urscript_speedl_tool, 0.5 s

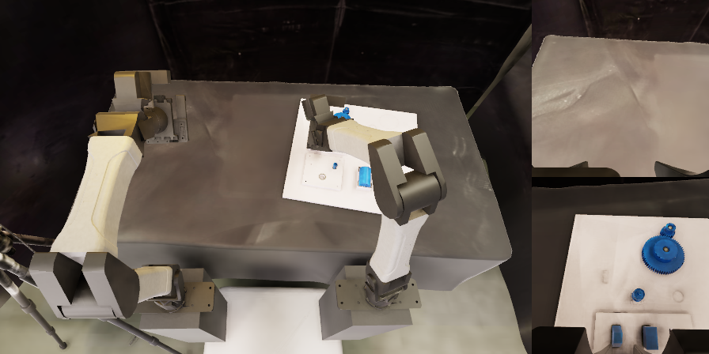R 152 793 573, 15 75 65, 98 -3 -19, 23. L -241 609 476, -1 69 72, 100 0 2, 73. Camera 821, -1 86 51, 100 1 0

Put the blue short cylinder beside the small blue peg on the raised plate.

speedl(in_tool([0.042, 0.052, -0.108, -0.02, -0.01, 0.03]), a=5) # right
rq_move(144) # right
speedl(in_tool([0.000, 0.000, 0.000, 0.00, 0.00, 0.00]), a=5) # left
rq_move(3) # left
